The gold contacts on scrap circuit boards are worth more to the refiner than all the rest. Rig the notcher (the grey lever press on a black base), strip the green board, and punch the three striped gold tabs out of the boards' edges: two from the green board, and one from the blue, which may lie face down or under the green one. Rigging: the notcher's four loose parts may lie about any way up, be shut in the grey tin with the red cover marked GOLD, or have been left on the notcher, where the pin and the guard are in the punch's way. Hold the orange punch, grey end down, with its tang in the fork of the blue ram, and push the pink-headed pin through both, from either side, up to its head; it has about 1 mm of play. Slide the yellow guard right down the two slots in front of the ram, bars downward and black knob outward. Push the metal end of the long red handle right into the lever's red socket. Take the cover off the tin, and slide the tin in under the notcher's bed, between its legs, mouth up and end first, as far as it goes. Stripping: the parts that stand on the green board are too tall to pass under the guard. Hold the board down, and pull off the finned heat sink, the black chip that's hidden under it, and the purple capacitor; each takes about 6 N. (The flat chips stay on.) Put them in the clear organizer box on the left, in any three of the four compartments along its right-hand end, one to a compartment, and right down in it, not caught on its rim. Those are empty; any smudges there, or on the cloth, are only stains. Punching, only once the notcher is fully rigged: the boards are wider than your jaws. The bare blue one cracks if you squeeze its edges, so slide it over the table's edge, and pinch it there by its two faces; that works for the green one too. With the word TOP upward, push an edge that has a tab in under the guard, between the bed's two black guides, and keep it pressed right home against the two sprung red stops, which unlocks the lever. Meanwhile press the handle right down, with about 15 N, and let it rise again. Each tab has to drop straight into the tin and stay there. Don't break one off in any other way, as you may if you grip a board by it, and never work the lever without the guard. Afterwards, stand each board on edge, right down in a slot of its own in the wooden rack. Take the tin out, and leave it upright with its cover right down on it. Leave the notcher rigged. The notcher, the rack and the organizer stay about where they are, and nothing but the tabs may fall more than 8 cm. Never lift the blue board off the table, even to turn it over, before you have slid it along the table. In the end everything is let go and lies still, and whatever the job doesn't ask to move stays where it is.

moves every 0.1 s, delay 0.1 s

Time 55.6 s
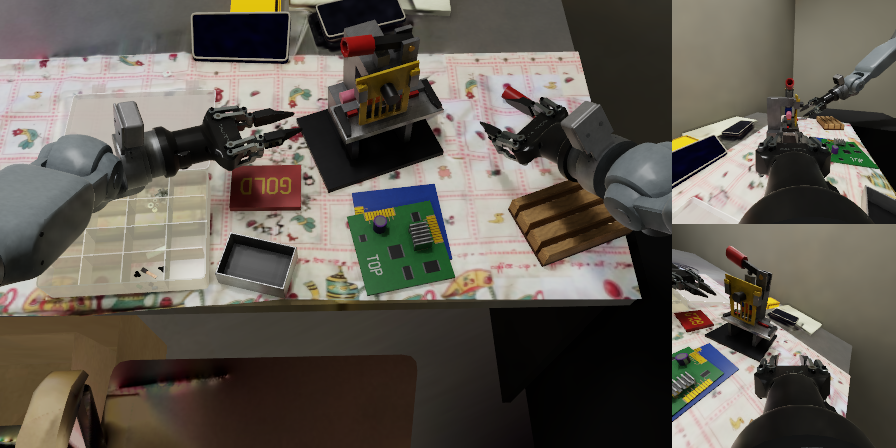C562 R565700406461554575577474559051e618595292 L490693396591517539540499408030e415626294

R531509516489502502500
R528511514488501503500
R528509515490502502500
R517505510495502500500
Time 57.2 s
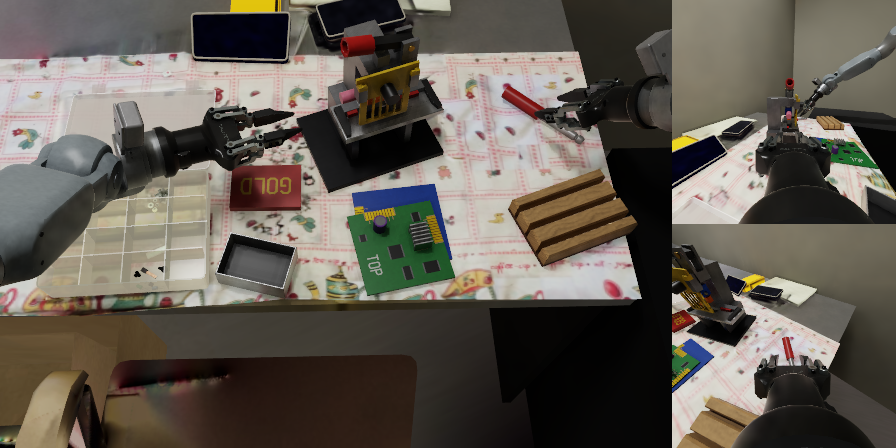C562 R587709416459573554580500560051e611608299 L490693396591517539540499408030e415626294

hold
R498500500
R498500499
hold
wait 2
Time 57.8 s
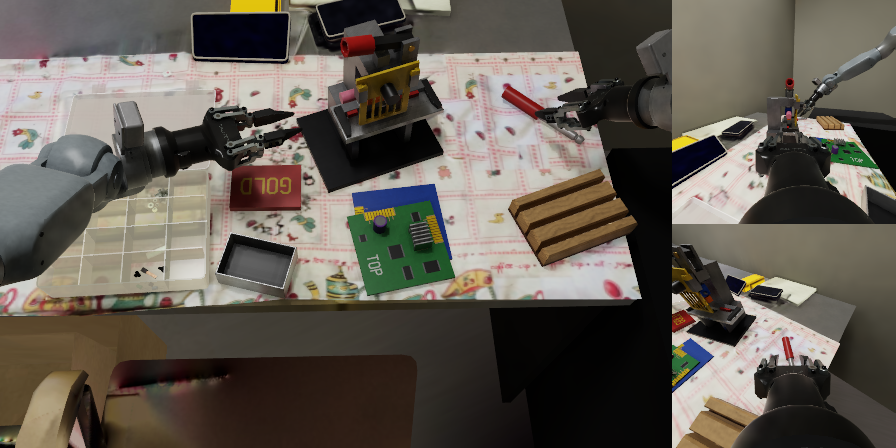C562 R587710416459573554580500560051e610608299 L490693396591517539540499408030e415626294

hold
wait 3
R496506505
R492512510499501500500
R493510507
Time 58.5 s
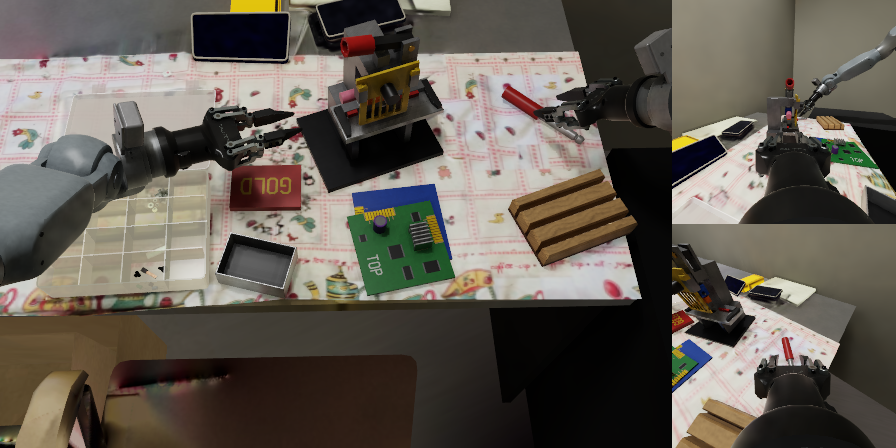C562 R586711417459573554580501560051e609610300 L490693396591517539540499408030e415626294

R496508506
R498508507
R495508504
R496506504
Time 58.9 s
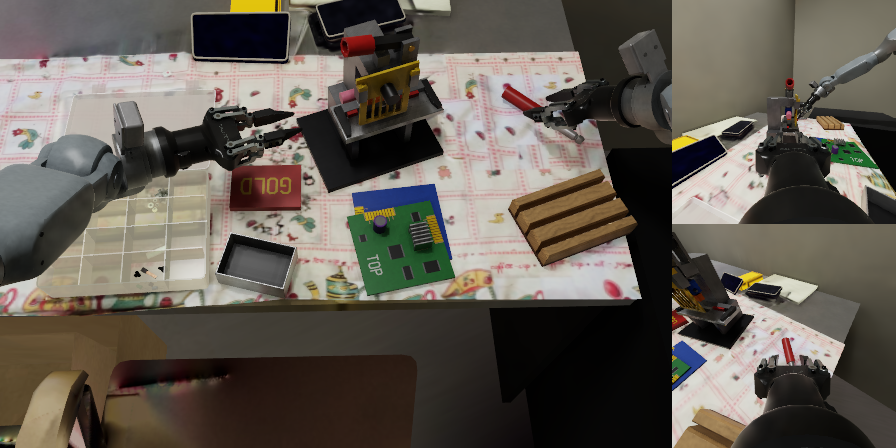C562 R584714420459574554580501560051e605614302 L490693396591517539540499408030e415626294

R498506505
R496506504
R497506504
R498506504
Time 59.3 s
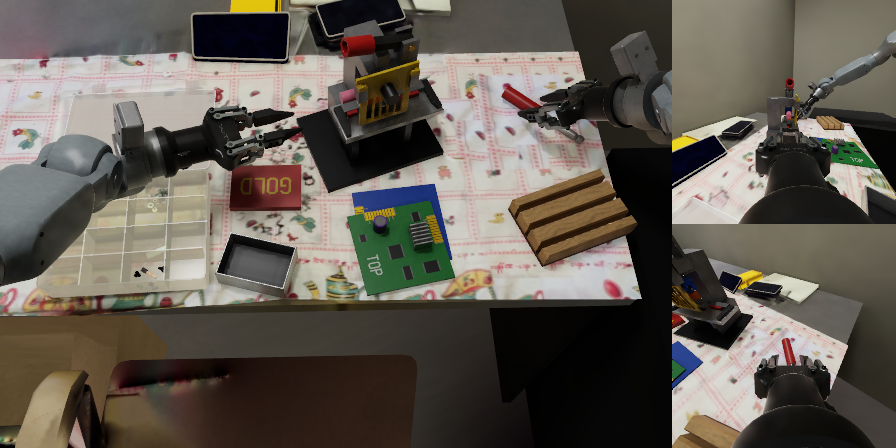C562 R583716422459574554580501560051e602617303 L490693396591517539540499408030e415626294

R497506503
R497505503
R498502502
hold
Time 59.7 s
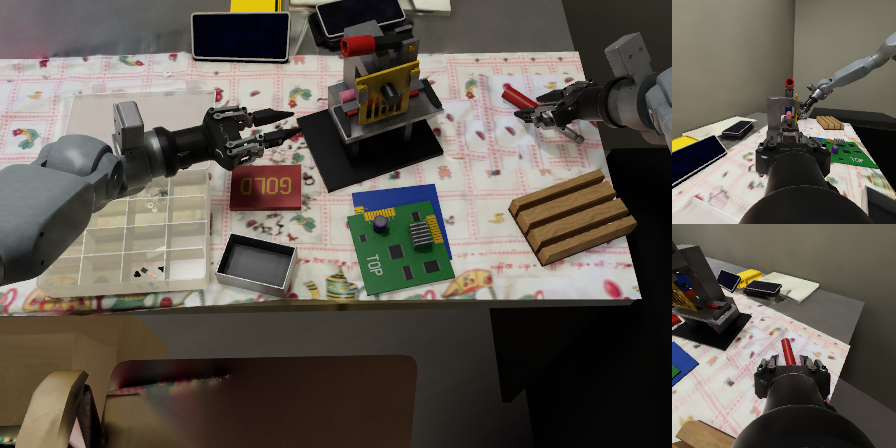C562 R582718423459574554580501560051e600620304 L490693396591517539540499408030e415626294

R500500500500500500460
R500500500500500500460
R500500500500500500461
R500501500500500500479
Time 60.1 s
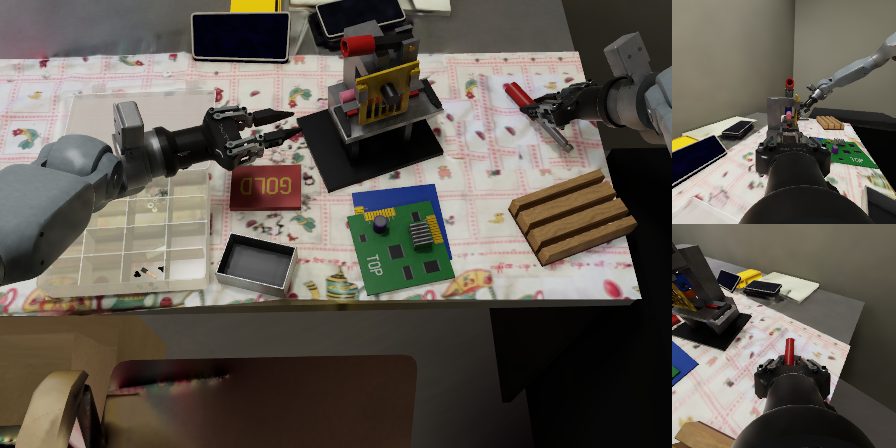C562 R582718423459574554580501560022e600621304 L490693396591517539540499408030e415626294

R499501500500500500479
R500501500500500500479
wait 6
R499488499
R499476499
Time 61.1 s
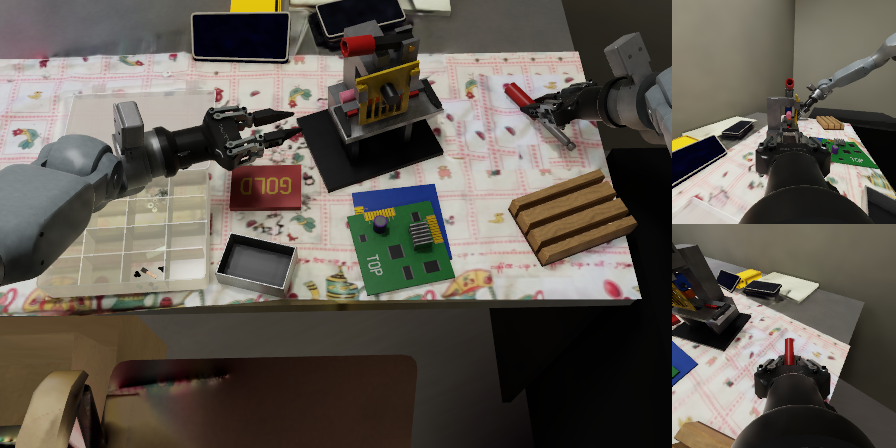C562 R582718423459573554580501559022e600621304 L490693396591517539540499408030e415626294

R492466494503497500490
R485465486505495499490
R472467475507492500490
R464467470509490500490
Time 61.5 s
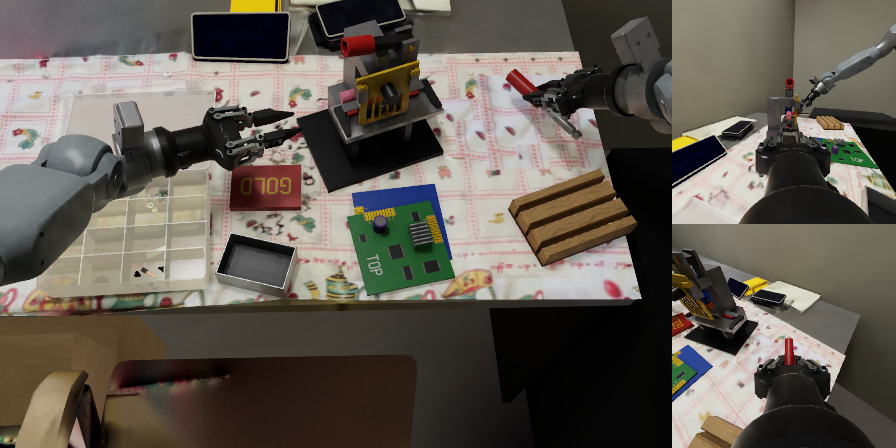C562 R579706420458571556578496563022e608606300 L490693396591517539540499408030e415626294

R462468466509490500490
R461467466509490500490
R461467467509489500490e523481476
R461468469510489500490e521486478
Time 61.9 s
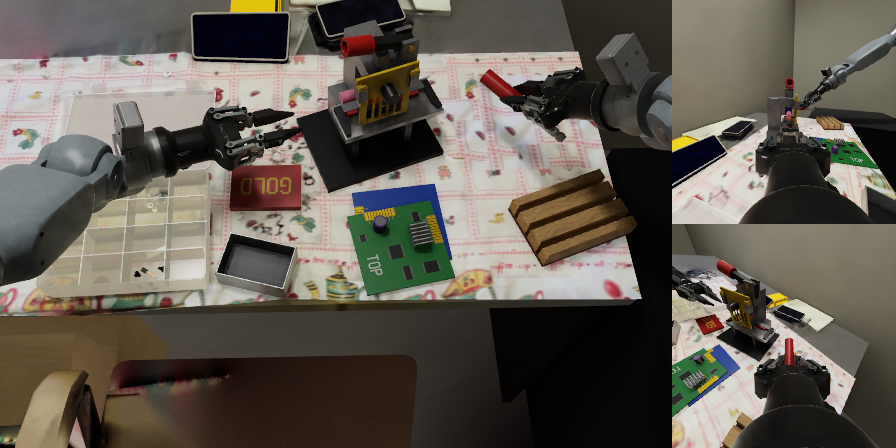C562 R565693408452564559568485572022e617593292 L490693396591517539540499408030e415626294

R458466473511490501490
R455467473511489501490
R462474477509490500490
R468479482508491500490
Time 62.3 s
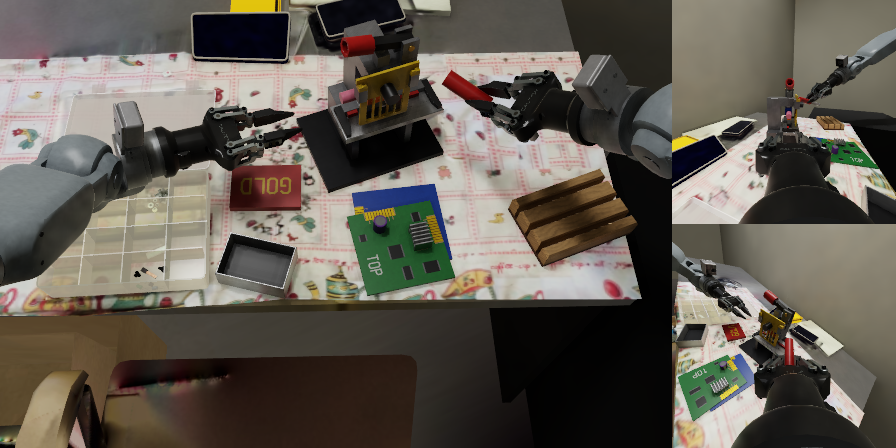C562 R550682398444556561557473577022e623588285 L490693396591517539540499408030e415626294

R470480485508492500490
R471481487508492500490
R469481487509492500490e502500498
R469481488509492499490e501500499
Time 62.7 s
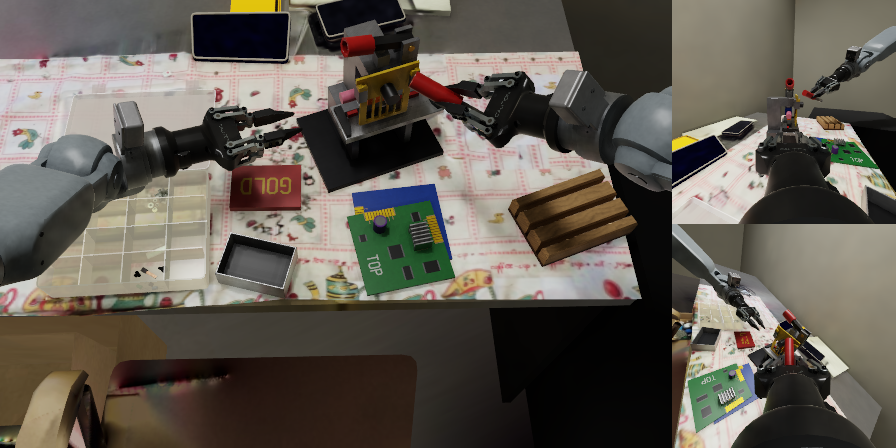C562 R537673392437549560546462580022e623585284 L490693396591517539540499408030e415626294

R467481488508492500490
R467482489508492500490
R465481489509491500490
R465482491509491500490
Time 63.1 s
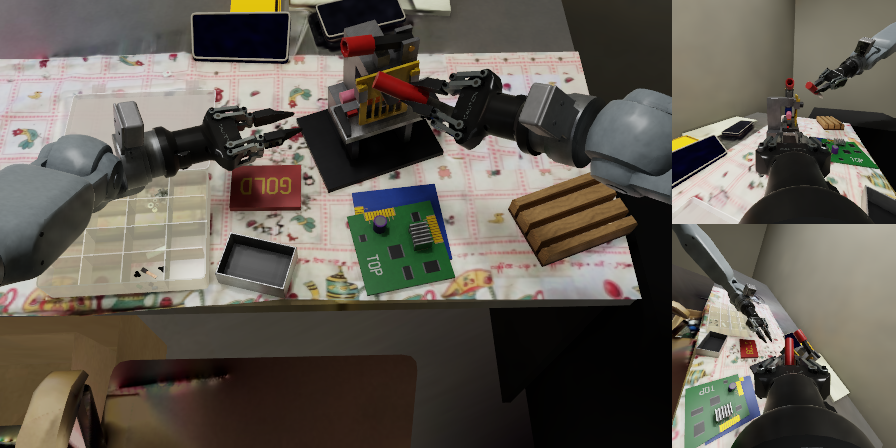C562 R526668388431544558538453580022e622585285 L490693396591517539540499408030e415626294

R465483492509491500490
R465484493509491500490
R465488495509492499490
R465489497509492499490
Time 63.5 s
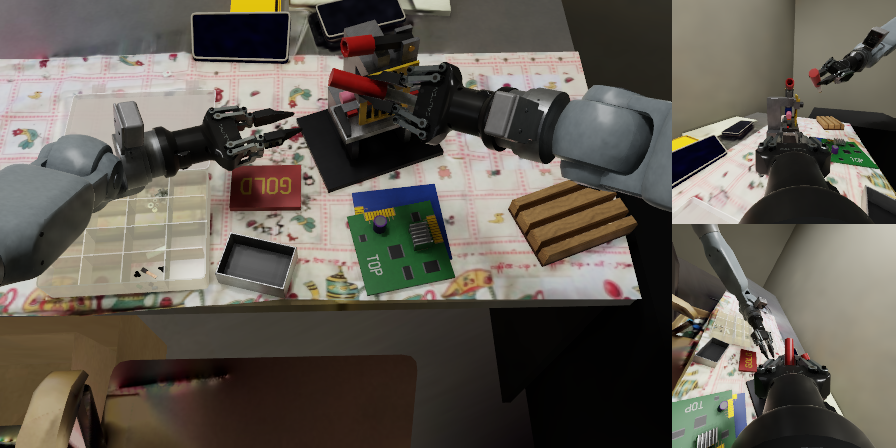C562 R510661385424536554526441576022e617584289 L490693396591517539540499408030e415626294

R466489499509491500490e486505513
R467490503509492500490e485507514
R466492506509492500490
R465492505509492499490
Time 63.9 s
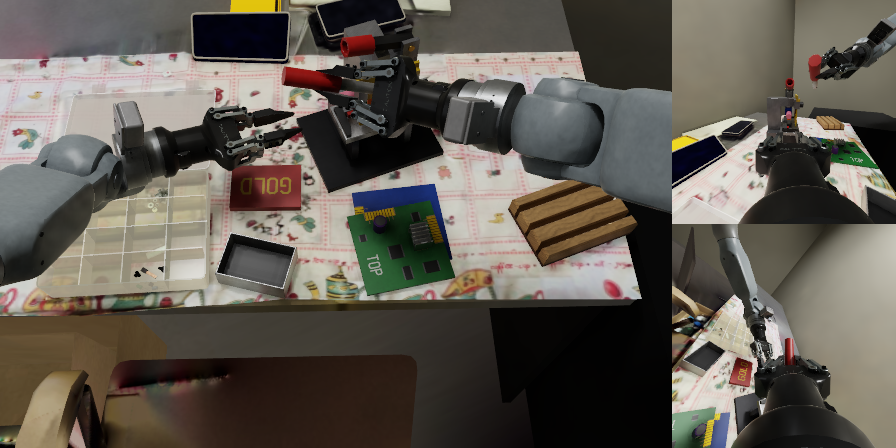C562 R495658385418531548515431571022e610585295 L490693396591517539540499408030e415626294

R467493507509492499490
R466493508509492500490
R469494509508493500490
R473495508508494500490
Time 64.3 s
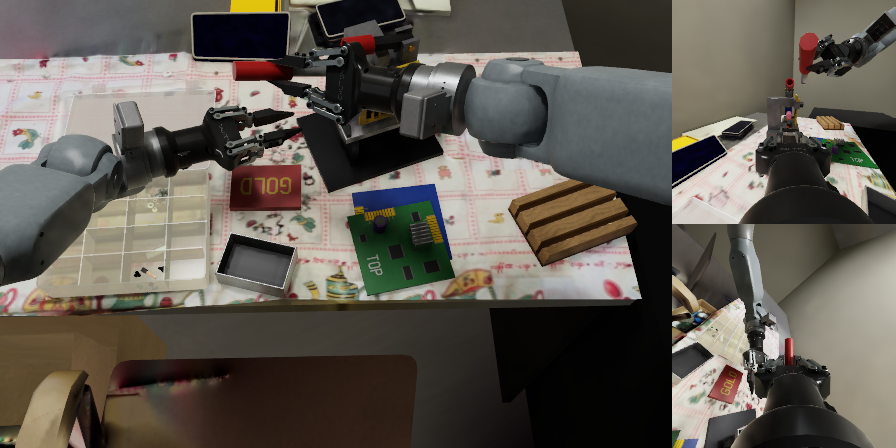C562 R481656387413526541506422563022e600587302 L490693396591517539540499408030e415626294

R478495509507495500490e486512509
R483497507506495499490e490513507
R490496506504497500490
R501498505
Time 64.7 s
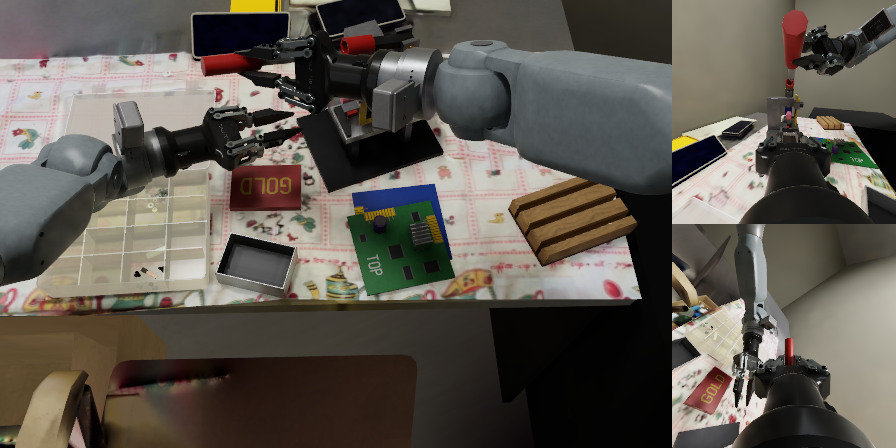C562 R473655389410524537501417556022e594591306 L490693396591517539540499408030e415626294

R507500505
R509501505
R509501505
R509501504e509509498
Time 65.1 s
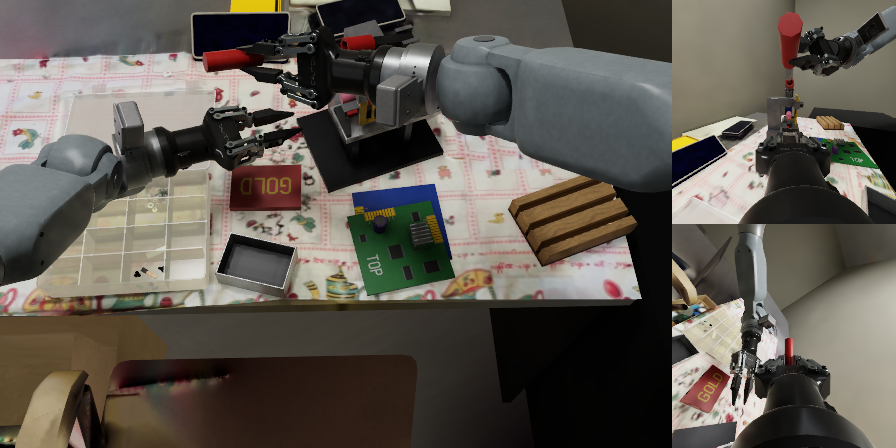C562 R474655390410523536500416555022e594592306 L490693396591517539540499408030e415626294

R509501504e510510498
R508499506
R506499504
R504498502
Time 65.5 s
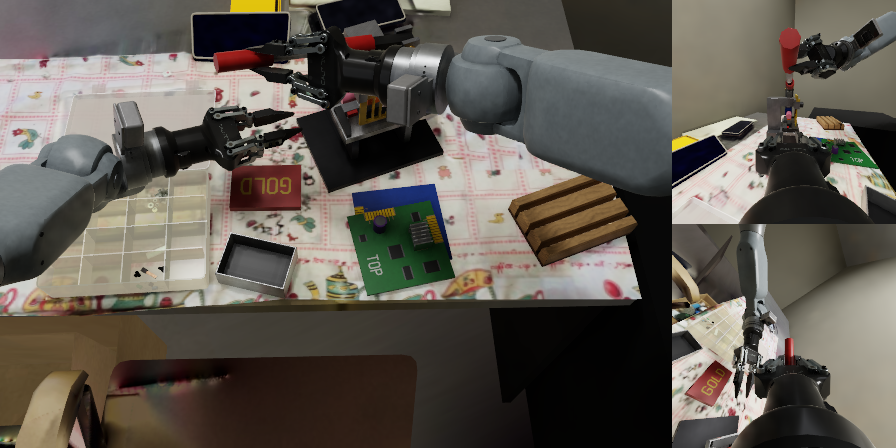C562 R477656391410524536500417555022e596595306 L490693396591517539540499408030e415626294

R502498501
R501498501
R501498501
R501498501
R501498501
R501498501
R501498500
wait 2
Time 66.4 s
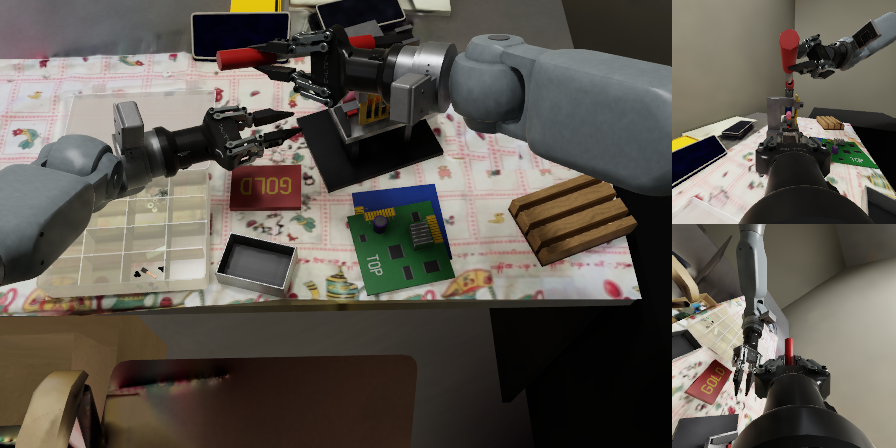C562 R477656392410523536500416555022e597595305 L490693396591517539540499408030e415626294

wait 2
R502499500
R504500500
R505501500
R504501500
R505502500
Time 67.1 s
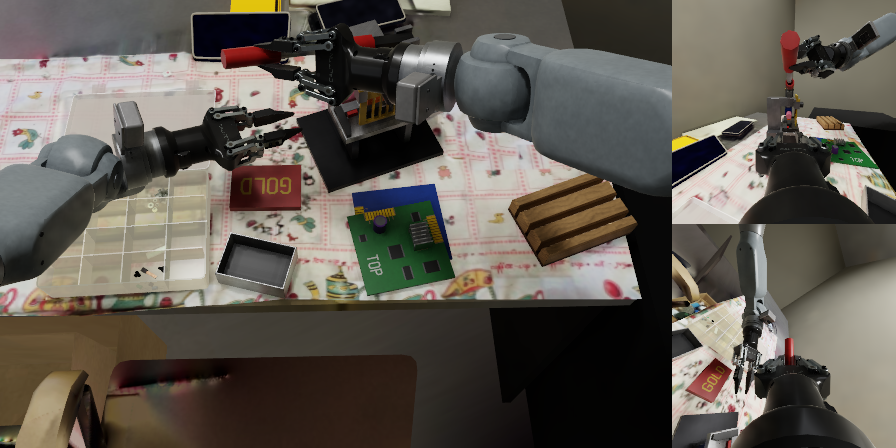C562 R479656392410523536501416555022e598595305 L490693396591517539540499408030e415626294

R506503501e508509497
R505503501e508510498
R505502503
R506502503
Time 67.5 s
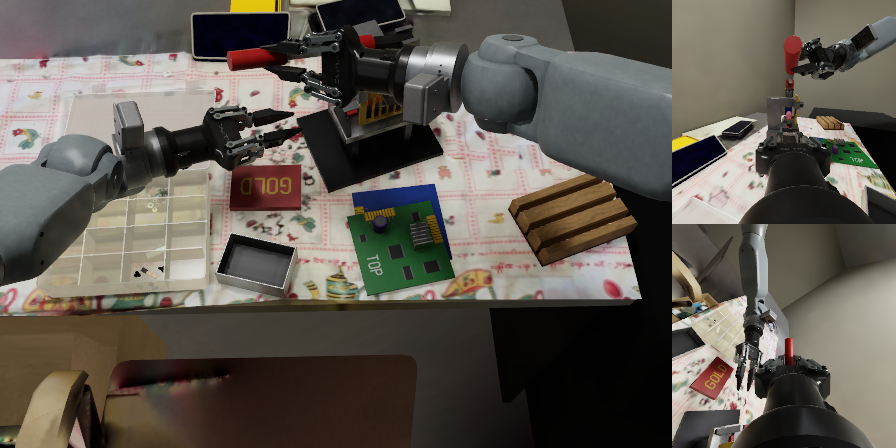C562 R481656392410523536500416555022e600597304 L490693396591517539540499408030e415626294

R507502504
R507503504
R507503503e506509498
R508503504e507511498
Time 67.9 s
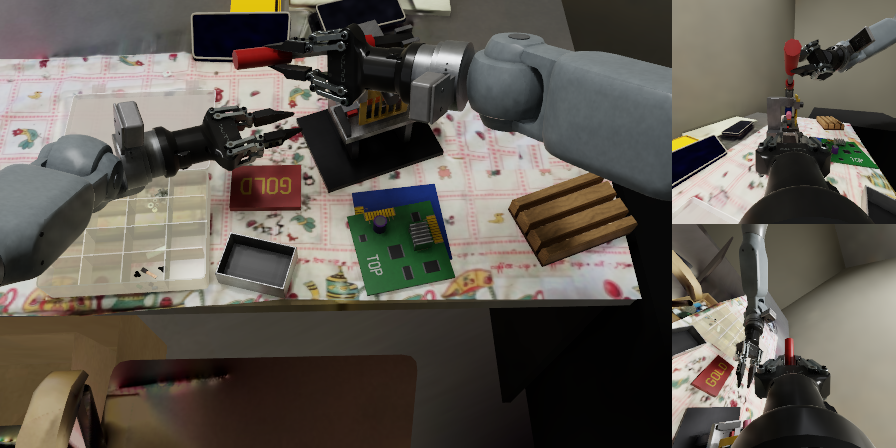C562 R482656392409523535500416555022e601598304 L490693396591517539540499408030e415626294

R509502506
R511504507
R509503506
R507503504
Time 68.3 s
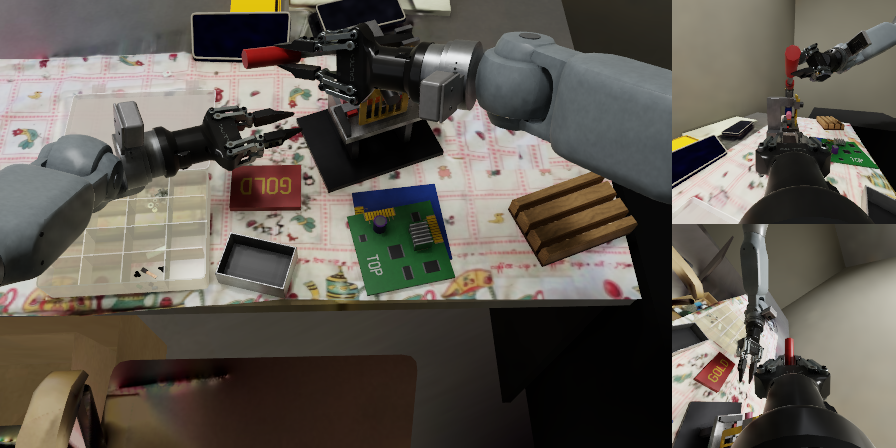C562 R485657394410523536500416555022e603600303 L490693396591517539540499408030e415626294

R507503504e506509498
R508503504e506510497
R507502504
R506502504
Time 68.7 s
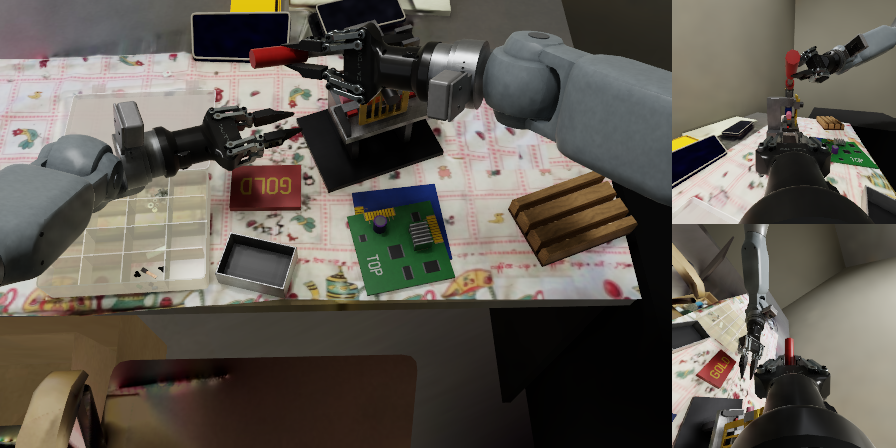C562 R487658394409523536500416555022e604603303 L490693396591517539540499408030e415626294

R508503505
R509503505
R506502504e504507498
R503502503e503507498
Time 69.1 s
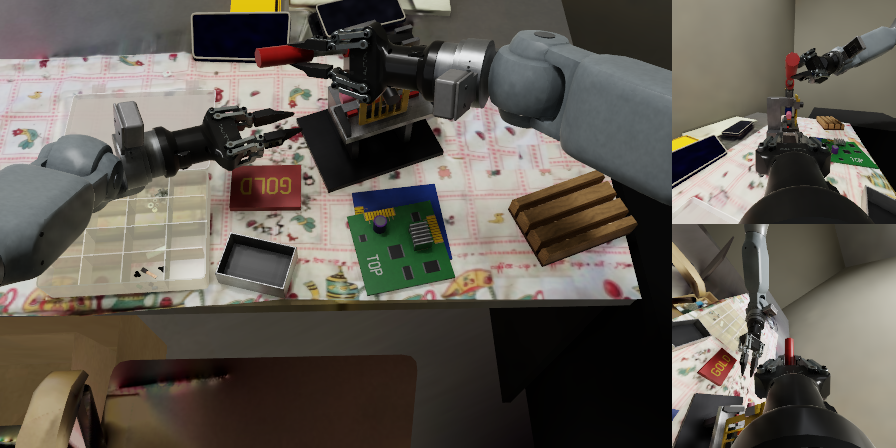C562 R489658395409523535500416555022e605604302 L490693396591517539540499408030e415626294

R503501503
R503501502
R502501502
R501501502
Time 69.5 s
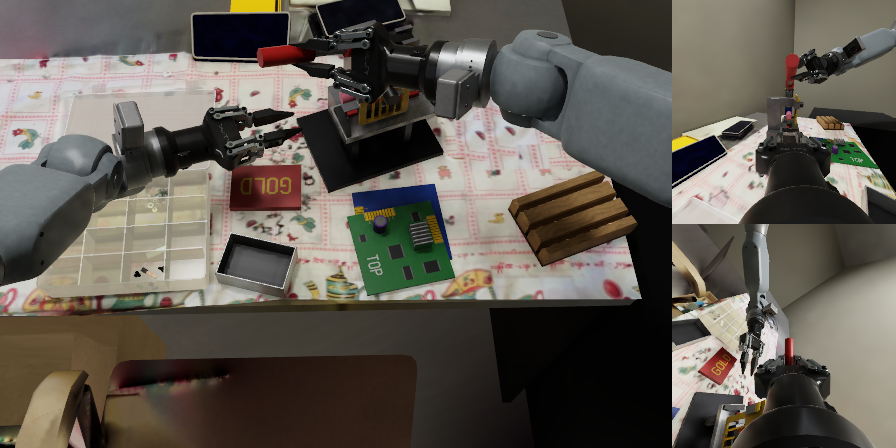C562 R489658395409523536500416555022e606605302 L490693396591517539540499408030e415626294

hold
R501501502
R501501502
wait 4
R501501501500500499515
R501500500500500499515
R501500500501500500512
R499499498
R499500497
